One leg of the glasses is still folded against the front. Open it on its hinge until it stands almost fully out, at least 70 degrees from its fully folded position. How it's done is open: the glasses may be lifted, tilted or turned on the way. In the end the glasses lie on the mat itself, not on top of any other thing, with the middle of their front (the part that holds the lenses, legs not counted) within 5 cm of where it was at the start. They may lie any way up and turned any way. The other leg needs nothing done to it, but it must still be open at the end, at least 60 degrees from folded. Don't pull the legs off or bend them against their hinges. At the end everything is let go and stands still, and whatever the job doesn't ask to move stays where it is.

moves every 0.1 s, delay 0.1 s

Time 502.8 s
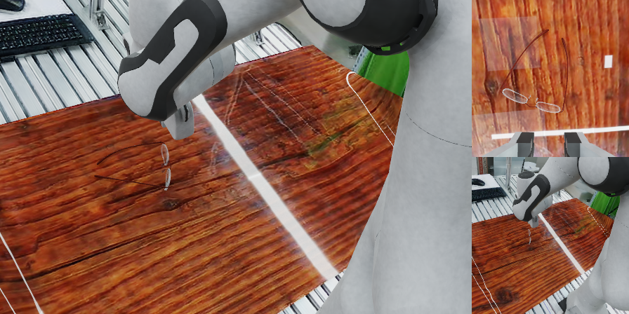C544 R501665436514598516448493585024e543537357

hold
hold
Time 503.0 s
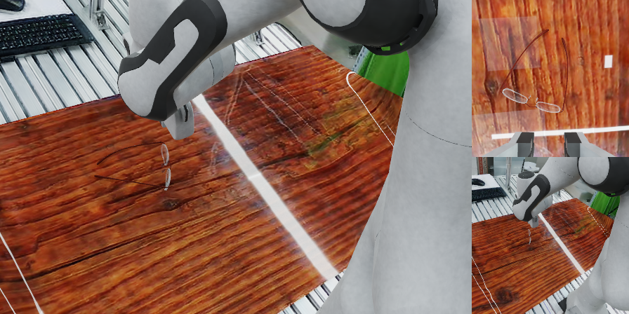C544 R501665436514598516448493585024e543537357

hold
hold
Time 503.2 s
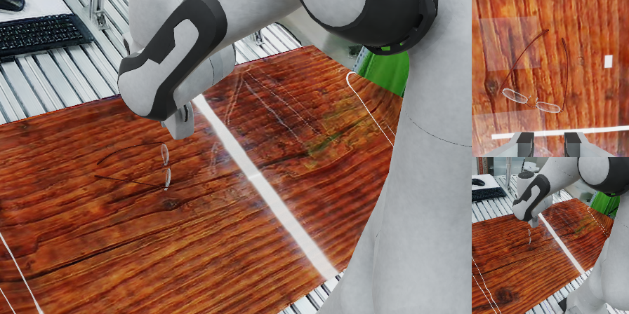C544 R501665436514598516448493585024e543537357

hold
hold
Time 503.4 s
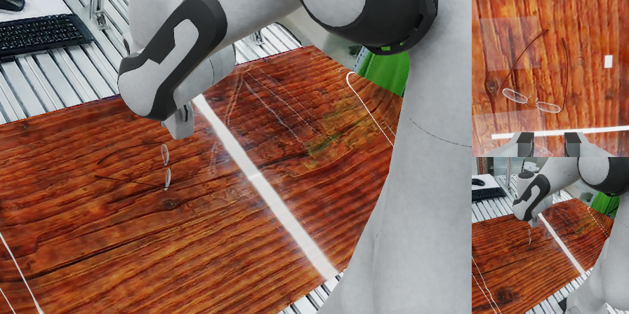C544 R501665436514598516448493585024e543537357

done
